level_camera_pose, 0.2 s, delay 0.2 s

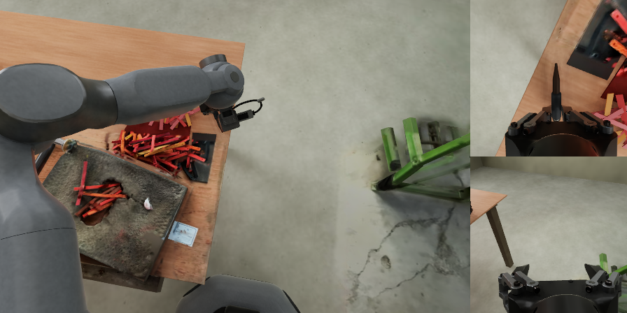R 505 628 50, -17 59 79, 98 0 21, 90. L -60 851 479, -11 94 32, -95 0 -33, 16. Camera 876, 0 93 36, 100 0 0
R626657263483559579598500521090 L485713370489594532405500467016

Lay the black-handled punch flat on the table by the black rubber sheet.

L485715370489594533406500467000
